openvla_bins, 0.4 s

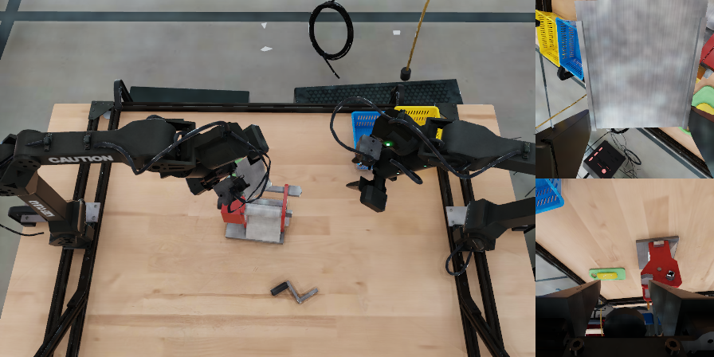R 182 -11 920, -55 19 81, -27 88 -39, 55. L -45 -33 868, 50 -1 87, -77 46 45, 66. Camera 1028, -1 -41 -91

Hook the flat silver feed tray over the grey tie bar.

128 128 128 128 128 128 177 148 132 159 191 66 168 80
